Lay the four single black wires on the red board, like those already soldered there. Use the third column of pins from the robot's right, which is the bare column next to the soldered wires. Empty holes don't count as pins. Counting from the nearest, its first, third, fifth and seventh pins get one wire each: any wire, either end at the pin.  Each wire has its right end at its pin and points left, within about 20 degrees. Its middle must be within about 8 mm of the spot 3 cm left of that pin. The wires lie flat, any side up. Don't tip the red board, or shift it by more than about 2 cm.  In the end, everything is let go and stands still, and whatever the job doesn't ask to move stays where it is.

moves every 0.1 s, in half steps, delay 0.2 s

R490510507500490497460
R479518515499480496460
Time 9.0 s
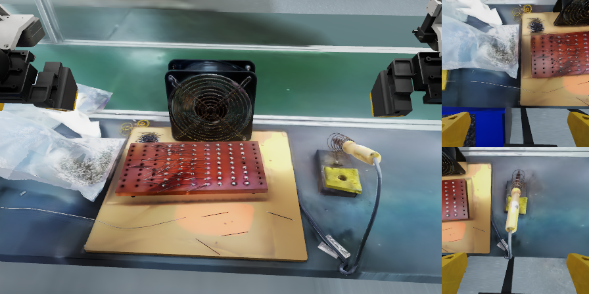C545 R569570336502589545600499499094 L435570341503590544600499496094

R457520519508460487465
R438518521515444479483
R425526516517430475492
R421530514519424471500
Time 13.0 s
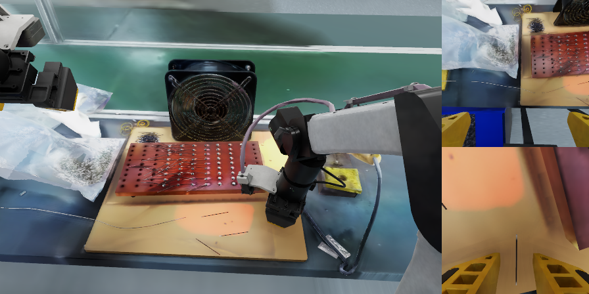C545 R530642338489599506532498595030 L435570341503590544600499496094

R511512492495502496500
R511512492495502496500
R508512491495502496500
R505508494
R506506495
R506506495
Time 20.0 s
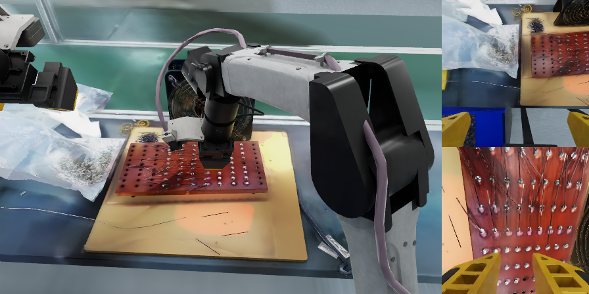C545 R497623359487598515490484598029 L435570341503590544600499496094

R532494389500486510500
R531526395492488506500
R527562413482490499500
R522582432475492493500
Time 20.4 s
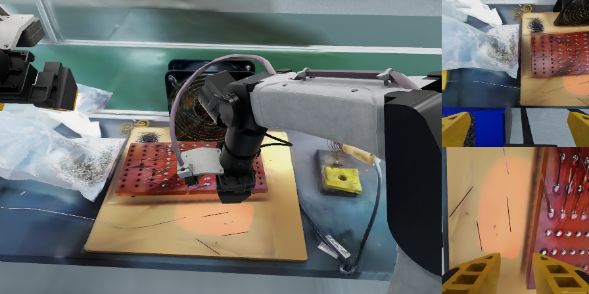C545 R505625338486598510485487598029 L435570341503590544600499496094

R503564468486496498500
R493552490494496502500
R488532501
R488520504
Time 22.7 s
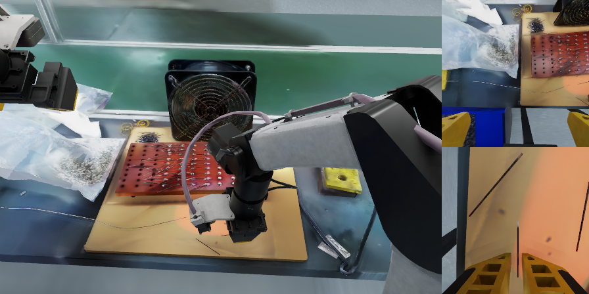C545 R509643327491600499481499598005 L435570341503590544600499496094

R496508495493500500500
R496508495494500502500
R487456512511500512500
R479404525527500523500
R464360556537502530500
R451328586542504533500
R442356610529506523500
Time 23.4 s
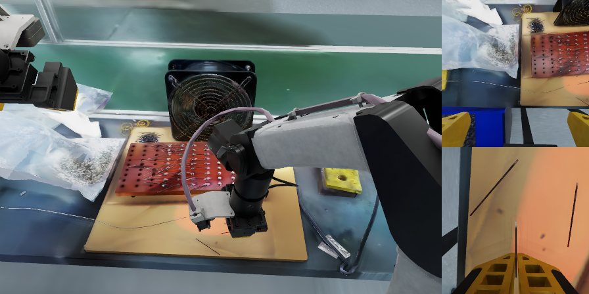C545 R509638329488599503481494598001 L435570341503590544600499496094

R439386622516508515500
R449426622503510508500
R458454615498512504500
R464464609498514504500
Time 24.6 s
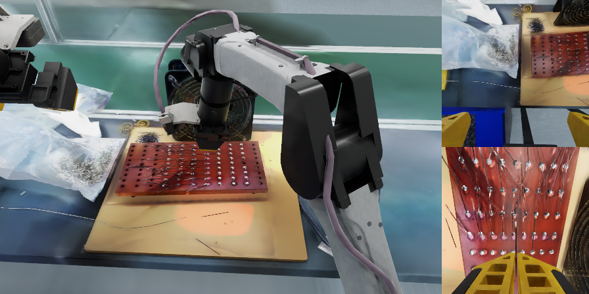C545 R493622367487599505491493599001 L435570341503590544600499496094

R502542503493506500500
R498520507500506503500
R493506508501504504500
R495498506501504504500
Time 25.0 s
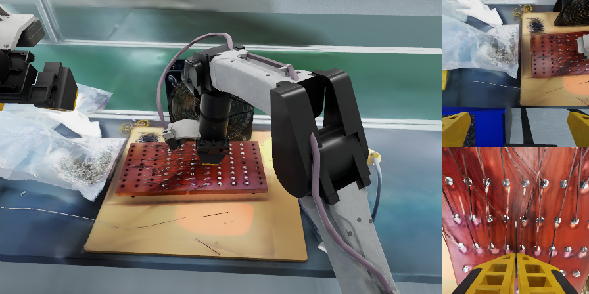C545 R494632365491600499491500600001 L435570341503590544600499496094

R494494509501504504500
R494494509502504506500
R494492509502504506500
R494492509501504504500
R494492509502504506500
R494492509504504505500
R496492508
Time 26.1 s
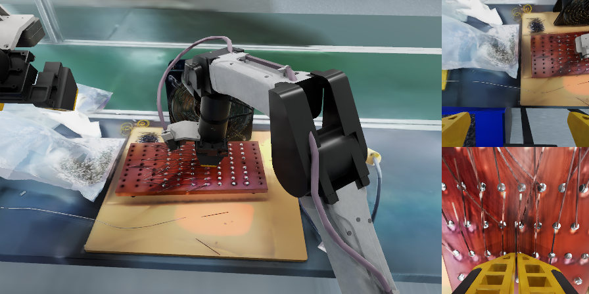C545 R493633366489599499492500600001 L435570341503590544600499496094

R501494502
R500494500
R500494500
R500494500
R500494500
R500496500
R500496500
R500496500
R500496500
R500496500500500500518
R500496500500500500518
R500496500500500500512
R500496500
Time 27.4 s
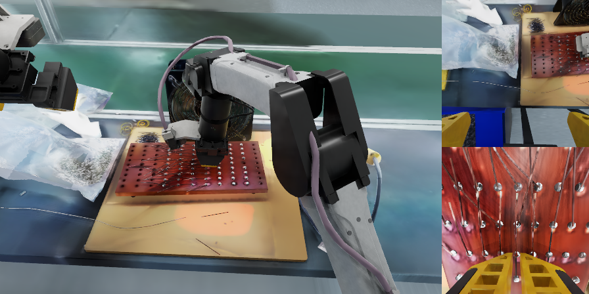C545 R493633366489599499493500600011 L435570341503590544600499496094

R500496500
R500496500
R498444504512500506500
R494392509522500513500
R526356511526514515540
R556346511524526515540
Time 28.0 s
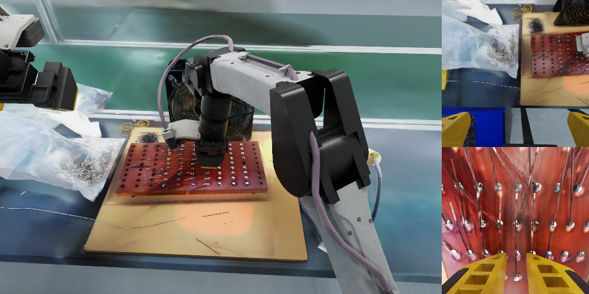C545 R493630367488599501493498600017 L435570341503590544600499496094

R593374508514544512540
R612408504506554511537
R618430492500560510525 L512508506500510503460
R620436481497562510507 L524518512498522504460
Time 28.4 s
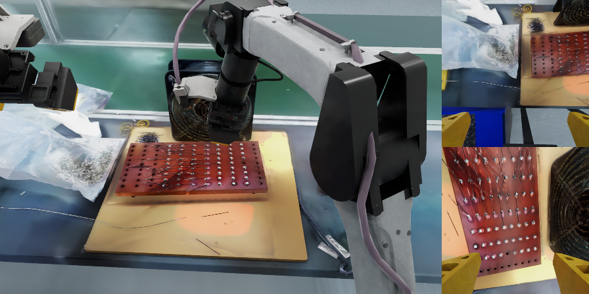C545 R502605370480596518508483598077 L435570341503590544600499496094

R617434470498564511500 L551542522494546509466
R617434466500566513500 L574562530491568514484
R617436456500566513500 L597584527487588520492
R615442450501568514500 L611594522487600522500
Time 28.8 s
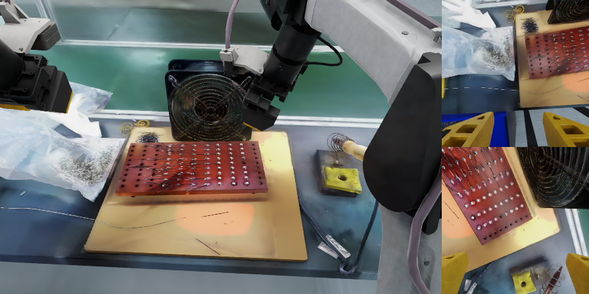C545 R523592368482595526541483590093 L439573343506590543599502483043

R609446439501570514500 L619600506489608523500
R608450430502572516500 L621600495492612523500
R603454421502572516500 L619602479494614522500
R600458416503574518500 L618602468495614521500
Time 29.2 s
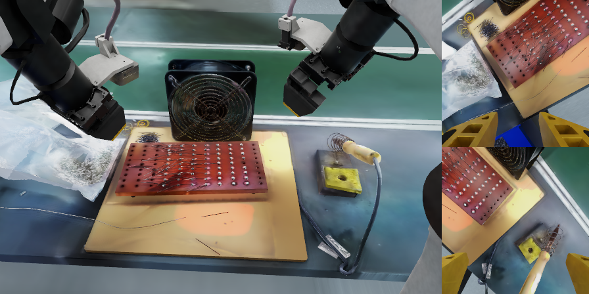C545 R542579361486592536572484568093 L457588346515594532577509437039

R589466412503574518500 L613602451496614518500
R582472409504574519500 L610602441495614516500
R567482416503566518500 L601600428496614515500
R556490424502560516500 L594600418495614514500
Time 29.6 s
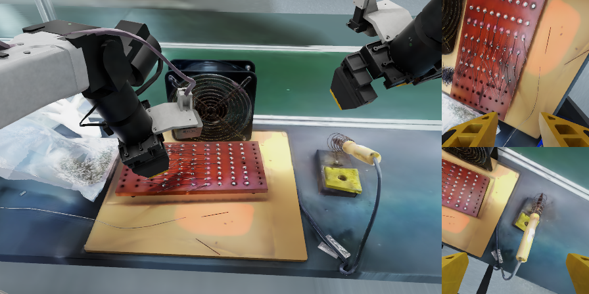C545 R558569347494589545593489535093 L475605340520596519527513405039

R538514457495544514500 L577590413497606512500
R529534486487532512500 L565584417497598510500
R518538501486520508500 L544562432496576505500
R512534506486512505500 L528546447495558504500
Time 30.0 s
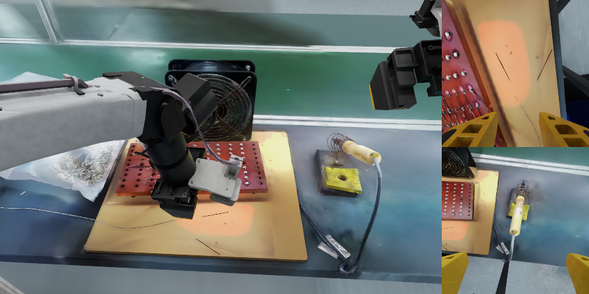C545 R567564336501586550600496506093 L489620328519598506470512405039

R509528506490506503500 L515532469494534502500
R509526506488504501500 L506526481494518502500
R508526507490504500500 L502520489494510502500
R506526505490502500500 L502514489496506501500
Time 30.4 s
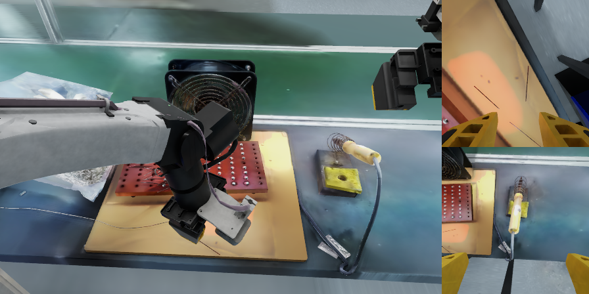C545 R568566336501587549600498501093 L493626322517599501446510417039

R505522504492502499500 L503510490494506499500
R505512504 L503510490494504499500
R504506502 L503510490494504499500
L503508490494504499500
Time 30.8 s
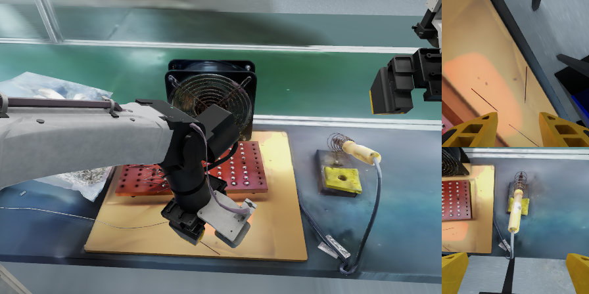C545 R568569336500589545600499500093 L492627322516599500444509417039

L503506490
L502504493
L501504494
L502502496
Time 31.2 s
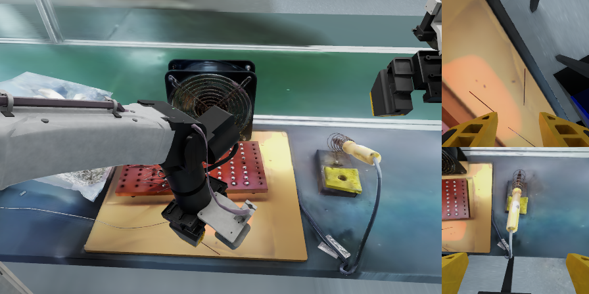C545 R568569336501590544600499500093 L493628321516599498443508418039

hold
hold
hold
hold
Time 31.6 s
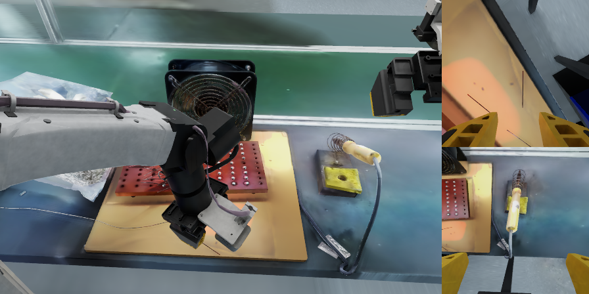C545 R569569336501590544600499500093 L493628321516599497443507418039

L512510503498502504492
L525522504495502506492
L518546497492502509500
L505554494493500508500
L500546497
L495540494496496505500
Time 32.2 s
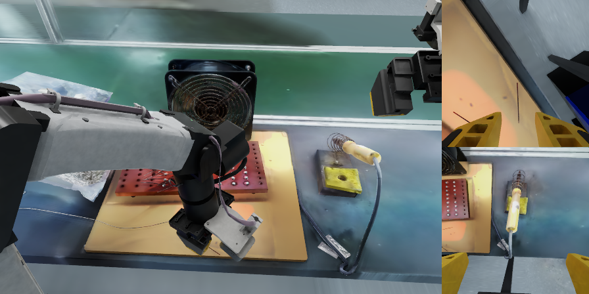C545 R569569336501589545600499500093 L494635319512599491440500420031

L496526501
L495514504
L495508504
L496504505
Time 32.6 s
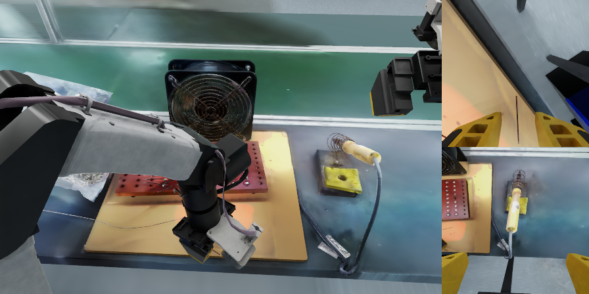C545 R569569336501589545600499500093 L494641318510599490440498420031

L496502505
L496502505
L496502505
L498502504
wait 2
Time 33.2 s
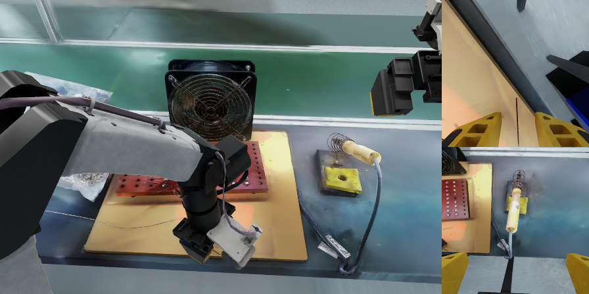C545 R569569336501589545600499500093 L494641318510599490440498420031

L496508498500498503469
L493514498496498505469
L491514494496500505491
L491514494496500505500
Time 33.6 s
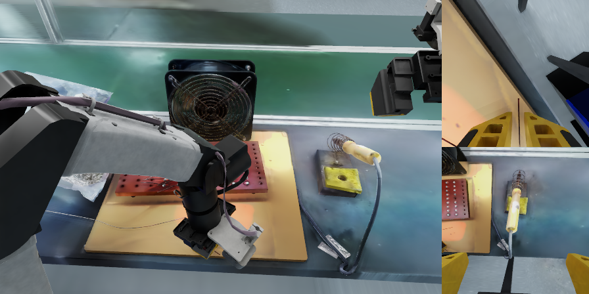C545 R569569336501589545600499500093 L495642319510599490441498419005

L491514494496500505500
L491514494496500505500
L503464508511500492500
L517414520525500477500
L528386561528486474500
L540376605527470475500
L528382646516448481500
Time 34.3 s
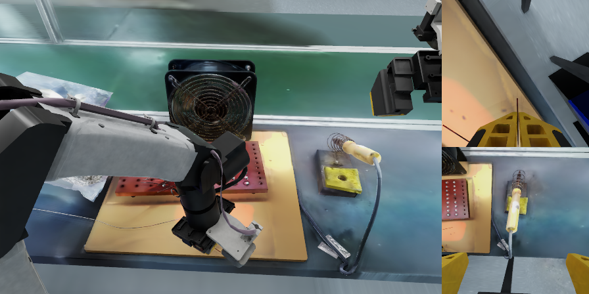C545 R569569336501589545600499500093 L496637320515599495441504419000

L511384663509434486500
L486416660498426491500
L473444652494422495500
L466490615487434502500
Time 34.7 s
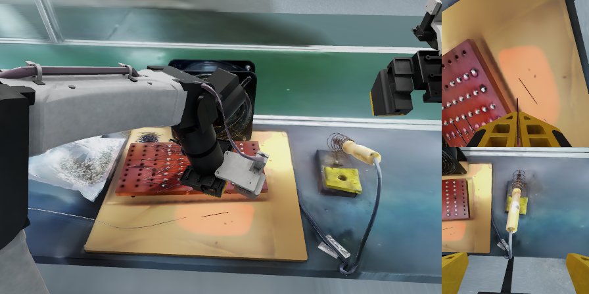C545 R569569336501589545600499500093 L500620341523597507465515407000

L466518585485446506500
L475550536482468509500
L480570507484482509500
L487556500490492507500
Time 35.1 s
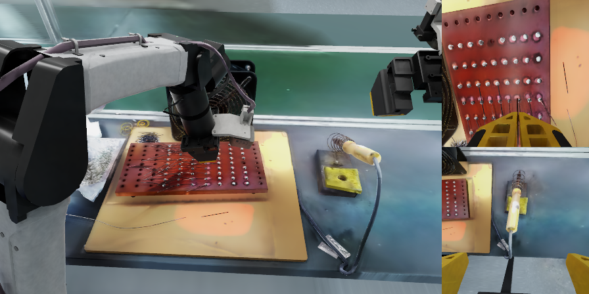C545 R569569336501589545600499500093 L495621358518598505497505400000

L490542497494496505500
L497524502
L498514501
L498508501
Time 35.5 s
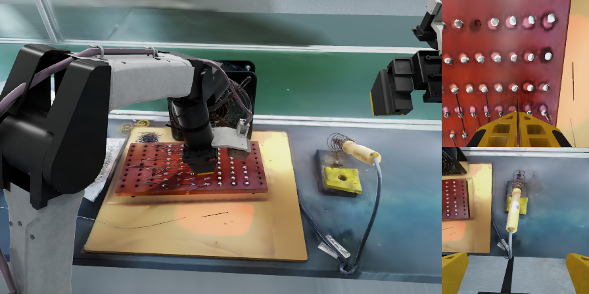C545 R569569336501589545600499500093 L494630357515599499502498400000

L497506500
L498504501
hold
hold
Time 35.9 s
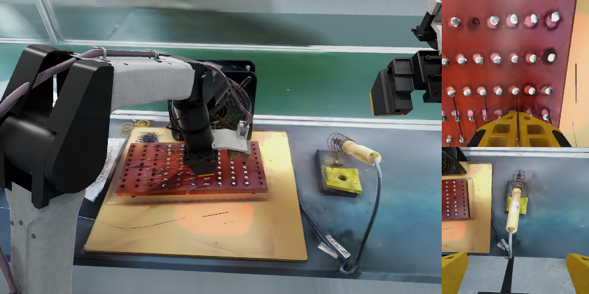C545 R569569336501589545600499500093 L493631357515599499503498400000

hold
hold
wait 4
L500502500500502500518
L500504500498502501518
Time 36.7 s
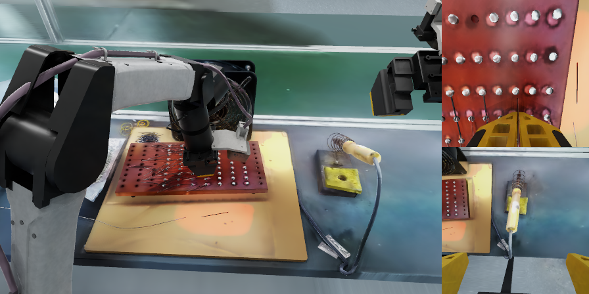C545 R569569336501589545600499500093 L493631357514599499503498400000

L504454505511502494512
L506402511525502487500
L509390498529498476493
L510390483531494467493
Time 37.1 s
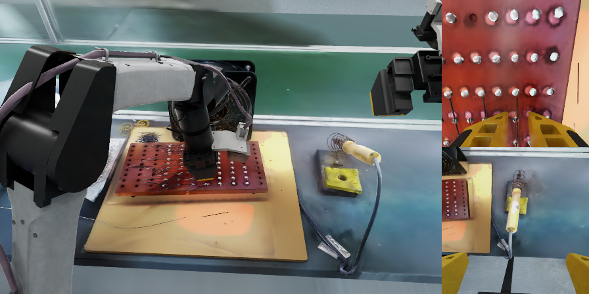C545 R569569336501589545600499500093 L493631357514599499503499400018

L510430453519488459500
L508466430505484454500
L505494412496484451500
L505502406492484449500
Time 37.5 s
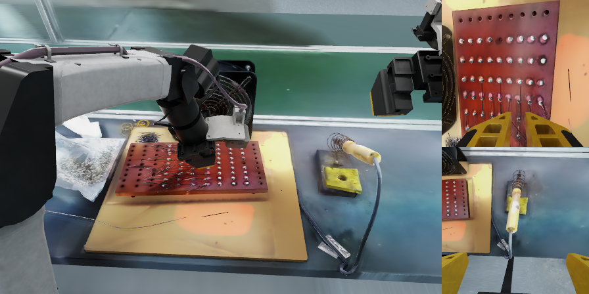C545 R569569336501589545600499500093 L495620355529594516507515401012

L507516418488488457500
L507528432485492466500
L505550456481494481500
L503564473478496491500
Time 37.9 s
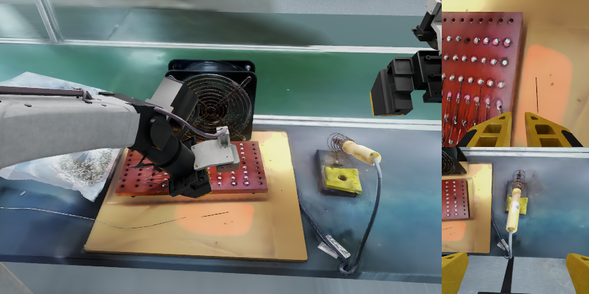C545 R569569336501589545600499500093 L495625342547587517517510402012

L505548486484498495500
L503536488488500497500
L504508492496500495500
L506496498498500494500
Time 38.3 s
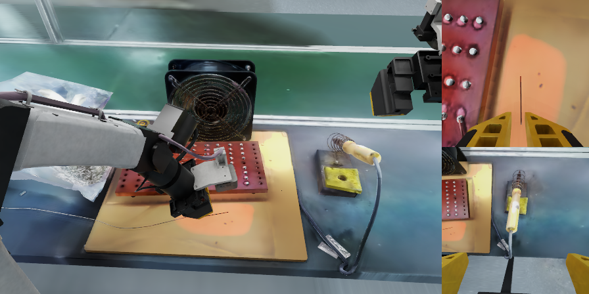C545 R569569336501589545600499500093 L496635338549587510519501402012

L505494496
L505494496
L505494496
L505494496
L503494498
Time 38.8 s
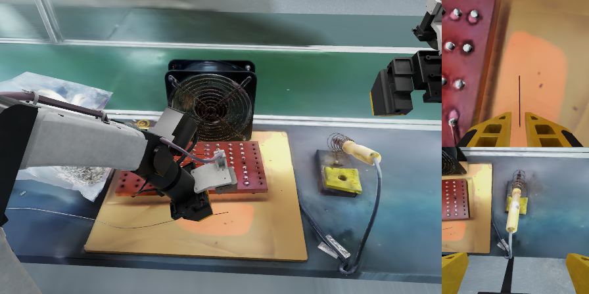C545 R569569336501589545600499500093 L496636338549587510519500402012

L502494499
L500496500
hold
hold
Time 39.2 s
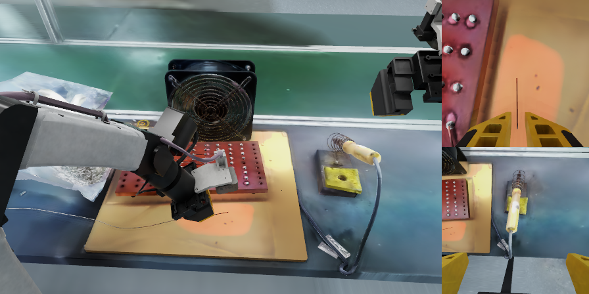C545 R569569336501589545600499500093 L496636337551586509519499402012

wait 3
L493512500
L485528504
L484536499
L486538495
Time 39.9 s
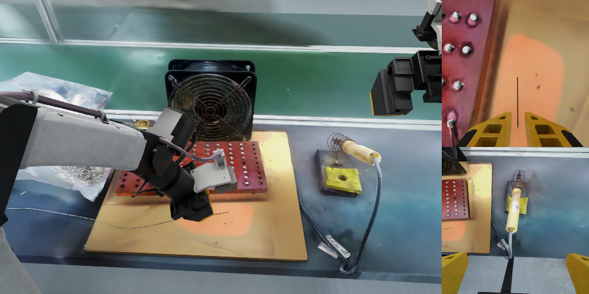C545 R569569336501589545600499500093 L496636337551585509520499402011

L496532491
L501524492
L502516493
L502514493
